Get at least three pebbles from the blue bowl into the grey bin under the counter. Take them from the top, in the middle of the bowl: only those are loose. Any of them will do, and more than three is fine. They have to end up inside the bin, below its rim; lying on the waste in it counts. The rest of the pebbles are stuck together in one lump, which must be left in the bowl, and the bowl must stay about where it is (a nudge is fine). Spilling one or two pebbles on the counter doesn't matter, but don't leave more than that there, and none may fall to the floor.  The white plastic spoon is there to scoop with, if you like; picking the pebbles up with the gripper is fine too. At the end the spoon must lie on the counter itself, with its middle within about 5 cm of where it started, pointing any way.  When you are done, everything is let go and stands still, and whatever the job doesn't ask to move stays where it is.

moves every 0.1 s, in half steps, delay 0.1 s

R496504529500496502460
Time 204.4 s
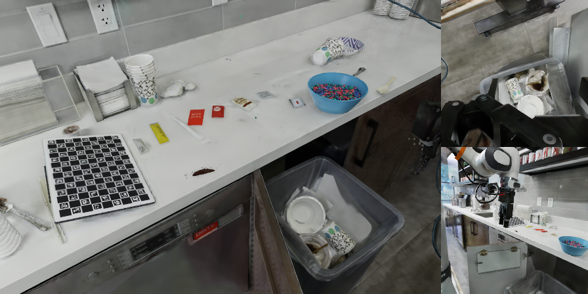C541 R596591342514598487403511479088e644489250

R494508559502492502460
R492512586501488504461
R495508581500490502471
R497508593498488502481
R496508602498486500491
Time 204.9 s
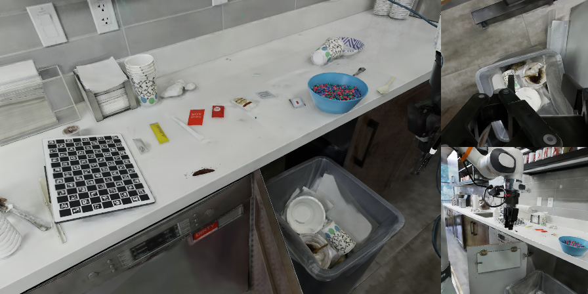C541 R594593350512599490403509476051e641487256

R494508610500484502500
R495506594498488500500
R495506596498488500500
R496506602500486500500
R494506612500484502500
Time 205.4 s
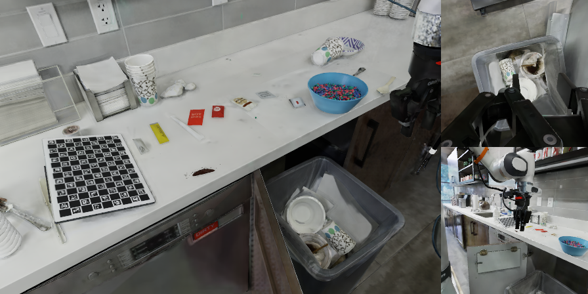C541 R593595364510599491405507470046e635484269

R497506593500486502500
R498508597500486500500
R496508602500486500500
R496508612502484502500
R497506595502488502500
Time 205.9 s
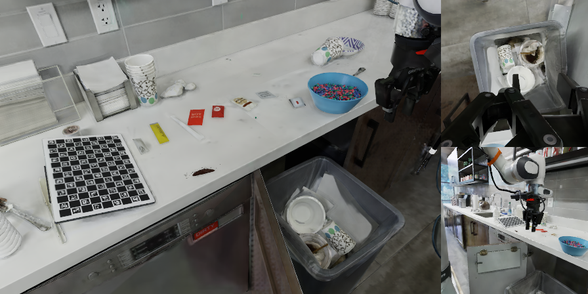C541 R591597379508599493407505463046e630483282

R498508599502488502500
R497510604500486502500
R494508612502484502500
R495508596500486502500
R494510598500486502500
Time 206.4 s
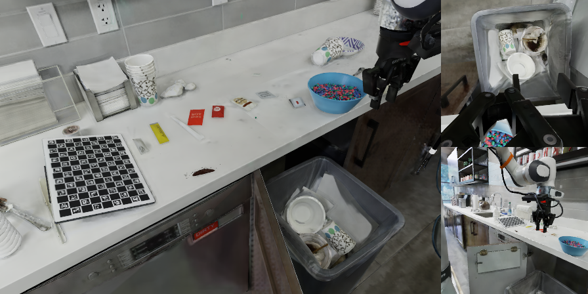C541 R590598394507600495410504456046e626484294

R492510602500486502500
R490508611501486504500
R491506594501488504500
R490508598501488504500
R488510601501488506500
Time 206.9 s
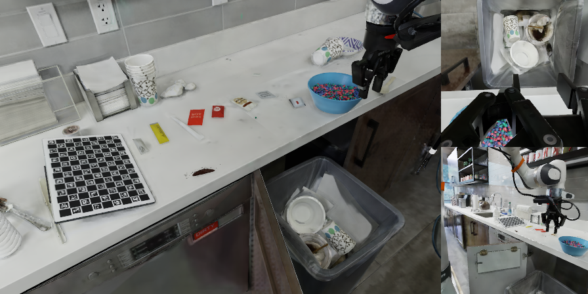C541 R589600408507600496413504451046e622487305

R485510609501486508500
R487508593501488506500
R488508597501488506500
R486508601501488506500
R485508607501486506500
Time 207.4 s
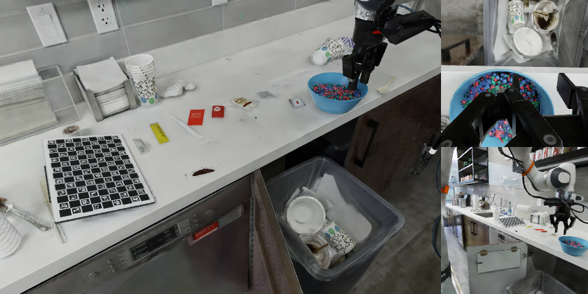C541 R587603423505600499417503444046e618493317

R489506592499488506500
R490506584497488507500
R490504572497490505500
R491502564497490505500
R490500556497492505500
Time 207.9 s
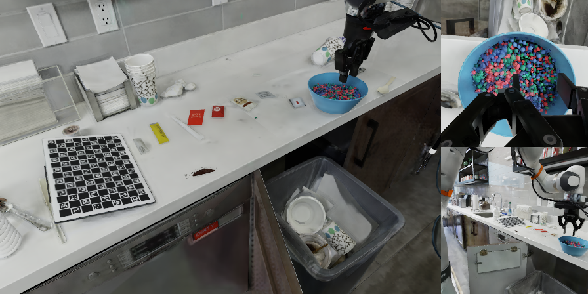C541 R586605437503600501421503439046e616499327

R491498548497492505500
R492496540497494505500
R491496536497494505500
R492496531497494505500
R492496529497494505500
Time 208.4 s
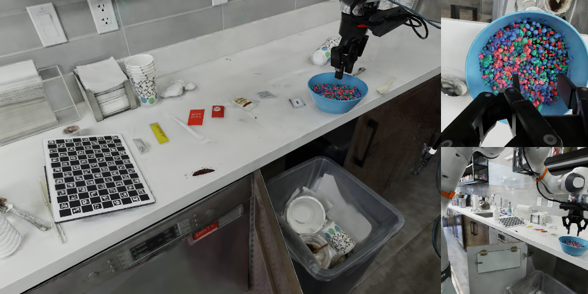C541 R585606444502600501422502437046e615504332

R492496529497496505500
R493494523497496505500
R492494517497496505500
R493494511
R493492507
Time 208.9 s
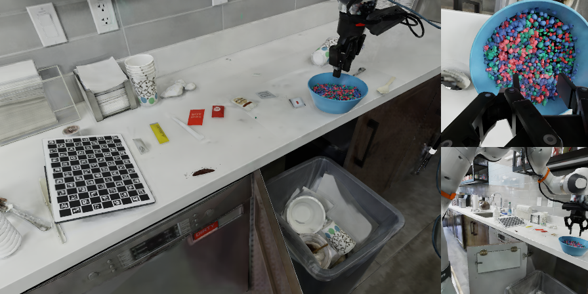C541 R585606447502600501423502436046e615506335

R495492507
R495492507
R497492507
R497496505
hold
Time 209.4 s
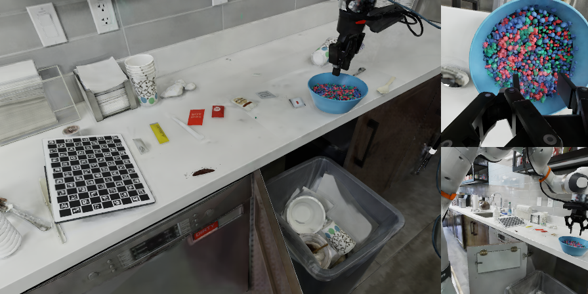C541 R585605448500600500424500435046e615507336

hold
hold
hold
hold
hold
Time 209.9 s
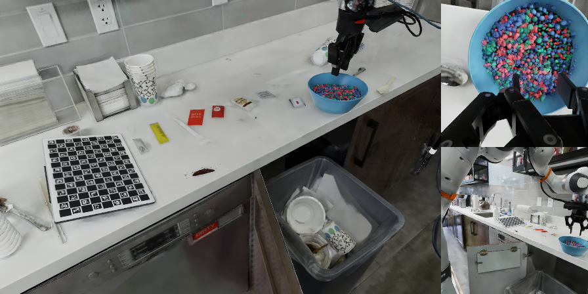C541 R584606448500600499424499435046e615508336

hold
R502528498
R504558497
R504568497
R504578497502502500500
R502572498
R502560498
R502542498
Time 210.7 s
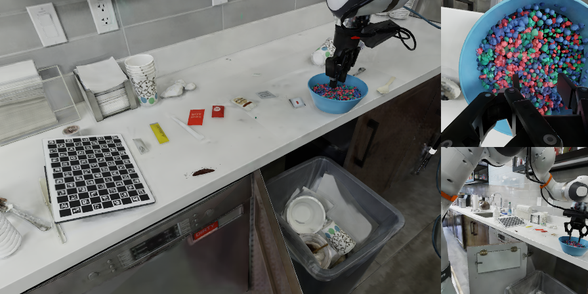C541 R584617448500600498424499435046e614511339

R501534496
R501528496
R501526496
R501526496
R499524496
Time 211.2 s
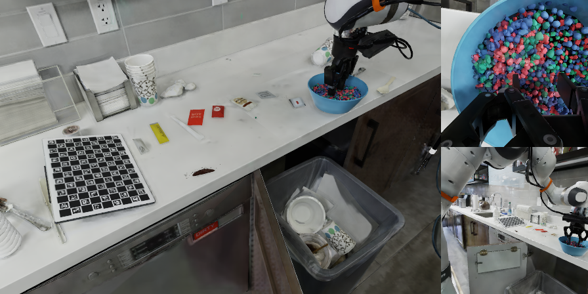C541 R585622448501600498424499435046e613513341

R499524496
R499524496
R499520496
R499514496
R499510496
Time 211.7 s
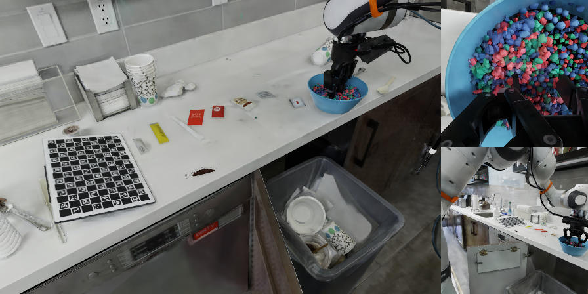C541 R585625448501600498424499435046e613514341

R499510496
R499510496
R499508496
R499504496
R499500496
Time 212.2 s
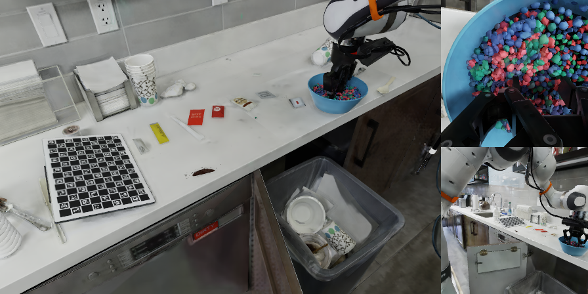C541 R585627448500600499424500435046e613514341

R501496496
R501494496
R501494496
R501494496
R501496496
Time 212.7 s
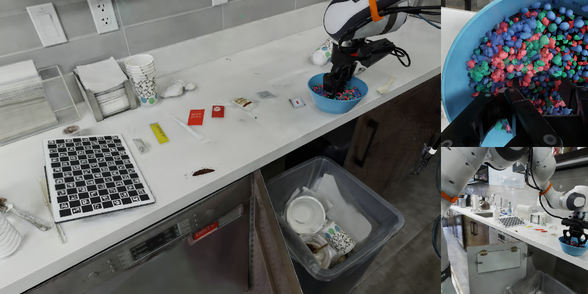C541 R585627448500600500424500435046e613513341

R501498496
R499500496
R499502496
R499502496
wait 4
R502500500500502500460
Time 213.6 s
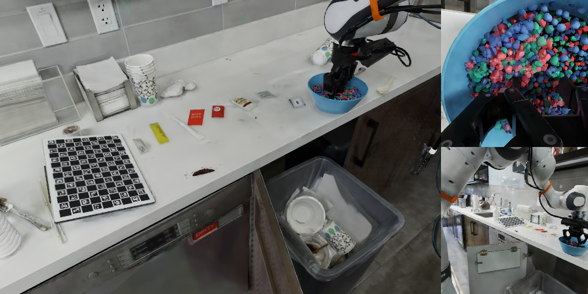C541 R585627448500600500424500436046e613513341

R502500500500502500460
R502500500500500500460
R500498500500500500467
R500498502500500500476
R500498502500500500481
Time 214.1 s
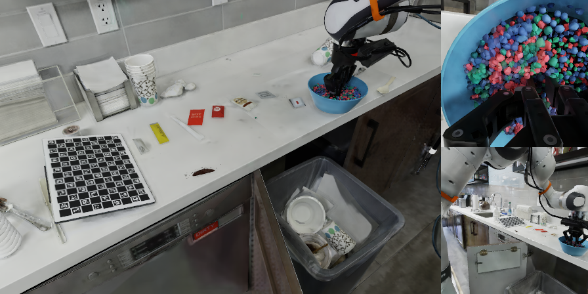C541 R585627447500600500423500436019e613513341

R500498502500500500482
R500498502500500500482
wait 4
R500468502
R500434502
R500404502
R500384502
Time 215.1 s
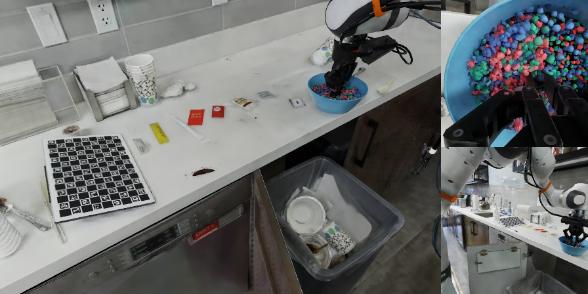C541 R585625447500600500423500436018e614512340

R501410504
R501446504
R501482504
R499502506
R499508506
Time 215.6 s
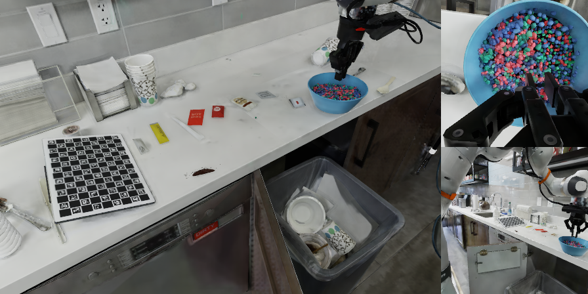C541 R585609447499600500423499436018e615507335

R499508508
R499506508
R499504508
R499502510
R499500510
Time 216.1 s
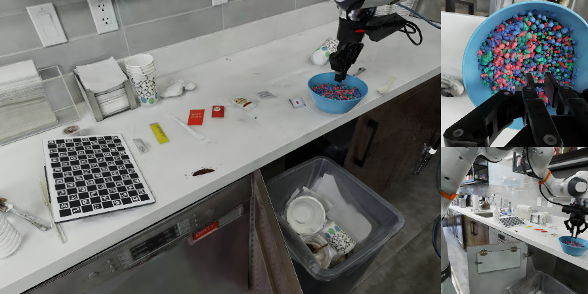C541 R585610446500600499423499436018e615507336

R499498508
R501498506
hold
hold
hold
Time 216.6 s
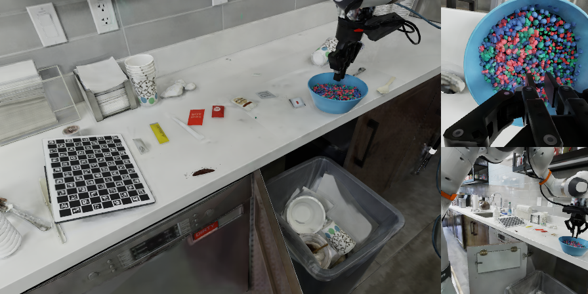C541 R584610448499600500423499436018e615508337

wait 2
R508500469
R516500441502502500490
R522498412504504501490
R520494412506504501490
R524488398507502503490
R524486387507502503490
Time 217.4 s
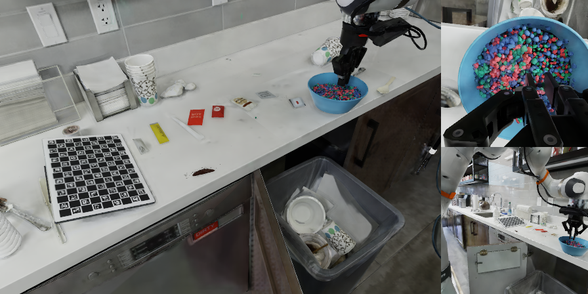C541 R587612441500600499422499437018e616504332

R525488377508504503490
R521490392508504503490
R521498390508504503490
R522506388508504503490
R523516381509504505490
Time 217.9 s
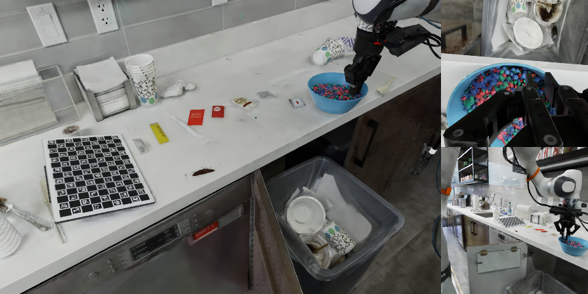C541 R590611427499600501421500439018e619495321

R520514398507502503490
R516528403507502505490
R513540407509504505490
R511556408509506505490
R509546420509504505490
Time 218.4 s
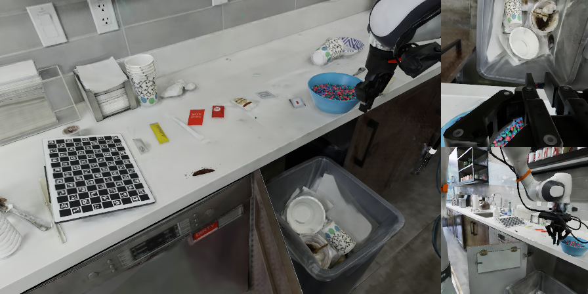C541 R593617413498600503420500440018e621490313

R505556433507504505490
R500562445509504507490
R497576452509506507490
R496566460507506507490
R494578471505506507490
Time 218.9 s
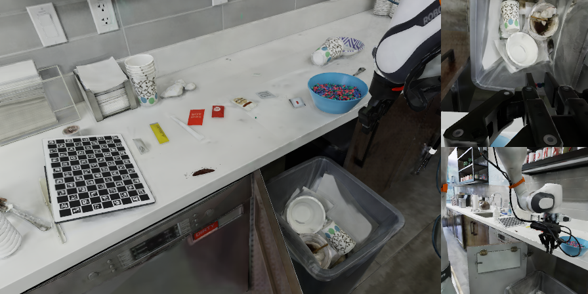C541 R594629405497600506419501441018e621490313

R493584481507506507490
R492594485507506505490
R496580486507504505490
R496584488505504503490
R497586490507504505490
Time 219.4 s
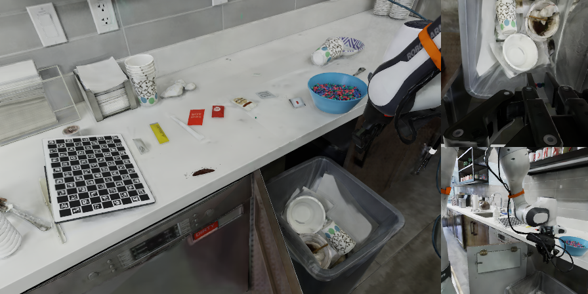C541 R593644402495600508418500443018e618495322

R495592495507504505490
R497576496507504505490
R500580498507504503490
R501584504507504503490
R499592506509504505490
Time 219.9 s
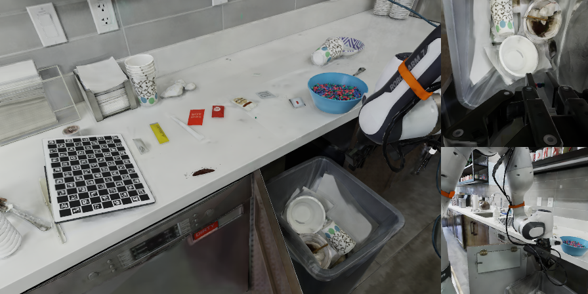C541 R591659401494599509416500445018e615503332

R501576506507504503490
R501582508507504503490
R502584512507504503490
R498590514509504505490
R500576512508504503490
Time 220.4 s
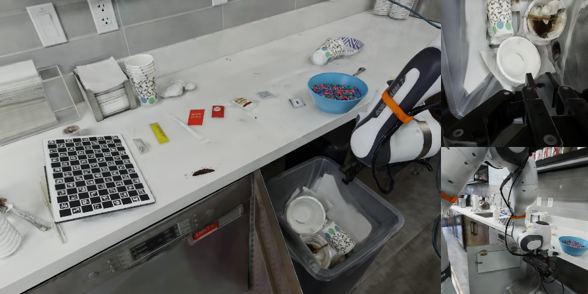C541 R590672401493599511416500446018e613513341

R502582512507504503490
R500584516506502501490
R497590519506502501490
R499574518506502501490
R499578520506502501490
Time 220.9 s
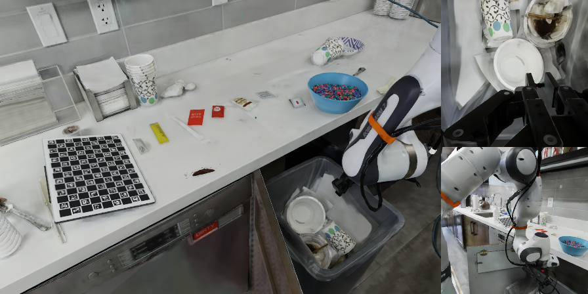C541 R588689402491599512415499448018e612528350

R497582523506500499490
R497590525506500499490
R497574523508500499490
R495580523508500499490
R493584525508498499490
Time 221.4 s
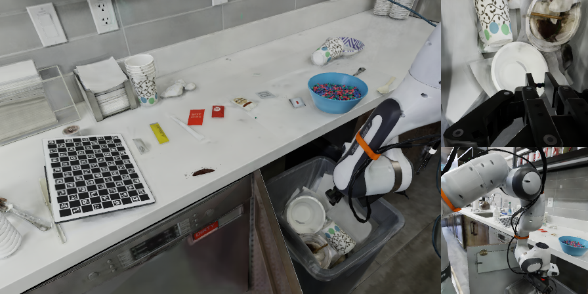C541 R587704405491599512414498449018e610542356

R492590529508498499490
R496574527508498497490
R496580529508498497490
R496584529508496497490
R497592533508496497490
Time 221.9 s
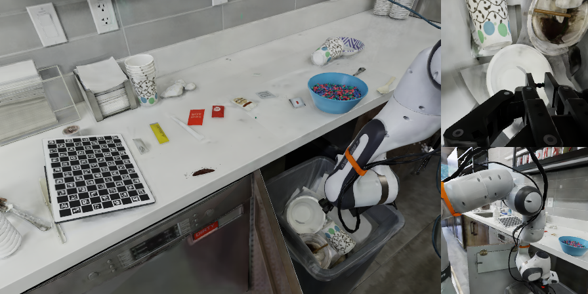C541 R584718407490599512414497449018e609557358

R500578528505496495490
R502582528505496495490
R500586530505496495490
R499590533505496495490
R500578528505496495490
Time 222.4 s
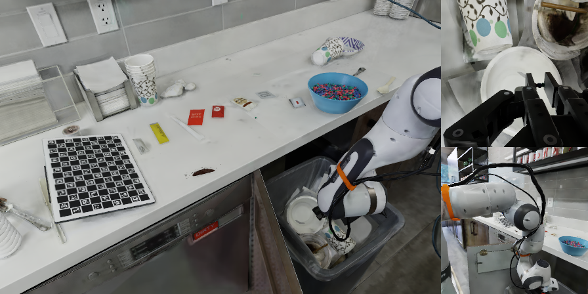C541 R582733410489599512414497449018e608572358

R502572528505496495490
R502564526505496495490
R502556526505498495490
R501548524505498495490
R503540522505498493490
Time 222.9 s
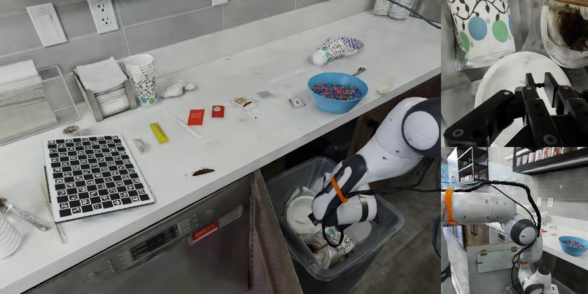C541 R581745413489599513414497449018e608586355

R503532518505496493490
R505528518505496493490
R504524516505496495490
R506522515505498495490
R506522513503498495490
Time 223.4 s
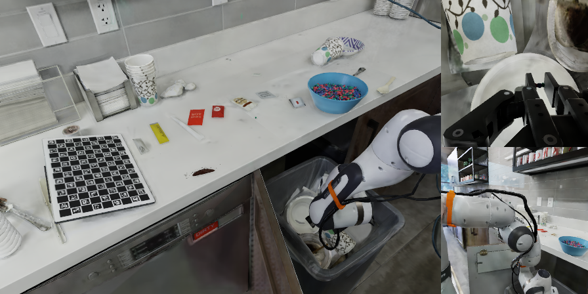C541 R580750415489599513414497449018e608593353

R508518511503498495490
R507512509503496495490
R507506509505496495490
R507502507503496495490
R507500507503498493490
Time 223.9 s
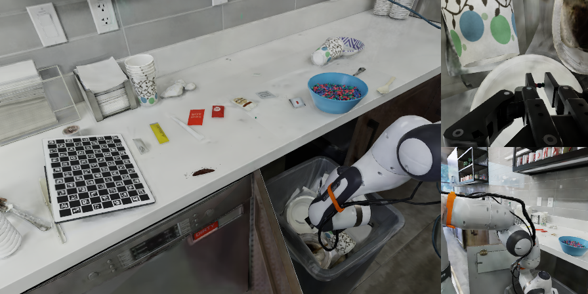C541 R580753416489598513414497449018e608596352

R507500505503498493490
R507500503503498495490
hold
hold
R504500501
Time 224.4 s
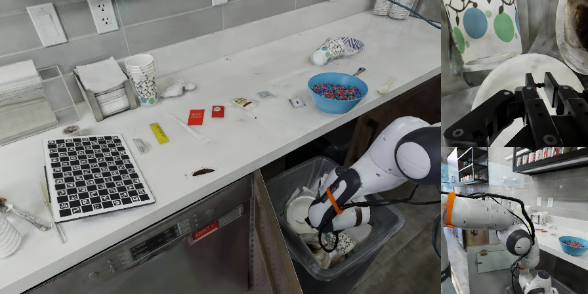C541 R580753416491599514415500448018e607596351

R504500501
hold
hold
hold
hold
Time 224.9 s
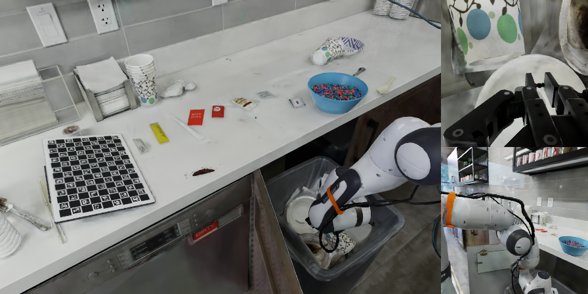C541 R581753416491599514414500448018e607596351

hold
hold
hold
R498498500500500500529
R498498500500500500529
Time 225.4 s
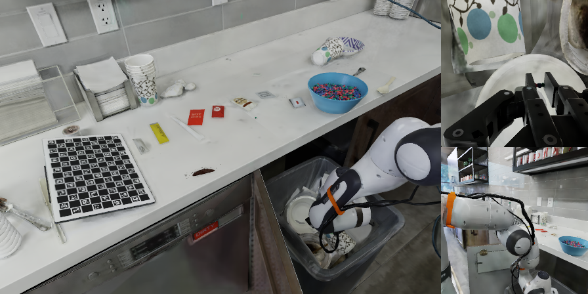C541 R581753416491598515414500448018e607597351

R498496498498500500528
R498494498498500500519
R506452485498500500510
R514410474
R522370458
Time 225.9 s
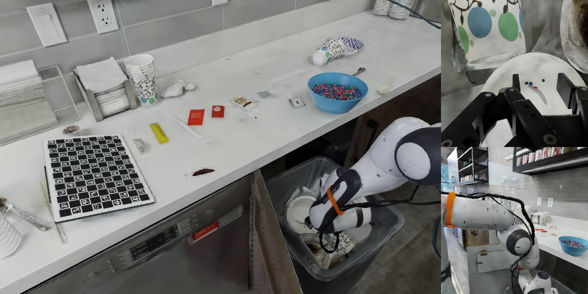C541 R581752417491598517414501448046e607594352

R528340443494500499500
R523366446492500499500
R525358436490498499500
R526354428490498499500
R529342423490498501500
